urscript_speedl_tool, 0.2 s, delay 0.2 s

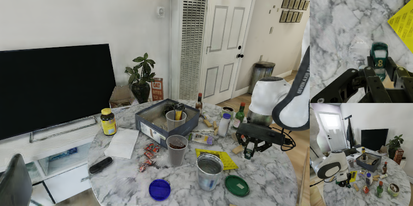R 414 514 510, 1 100 -2, -80 2 60, 26. Camera 579, -1 44 90, 100 3 0

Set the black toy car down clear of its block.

speedl(in_tool([0.082, -0.030, 0.062, 0.00, 0.00, -0.52]), a=5)
rq_move(255)
